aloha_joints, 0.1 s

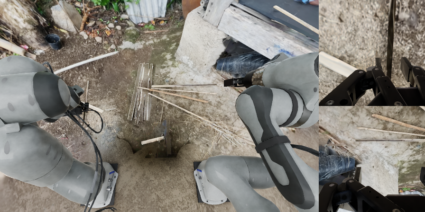R joints -3 -64 -6 -162 -3 126 -6, 349 -357 394, 49 0 -87, -1 100 -1, 88. L joints -25 14 44 -150 -26 158 36, 390 482 35, 0 0 -100, -11 99 0, 35. Camera -6 -5 903, 44 -2 -90, -2 -100 2
[-0.440, 0.241, 0.773, -2.624, -0.445, 2.750, 0.637, 0.40, -0.056, -1.121, -0.100, -2.820, -0.046, 2.207, -0.099, 1.00]

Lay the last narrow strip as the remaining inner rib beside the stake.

[-0.407, 0.266, 0.730, -2.616, -0.499, 2.763, 0.677, 0.39, -0.056, -1.121, -0.100, -2.820, -0.046, 2.207, -0.099, 1.00]
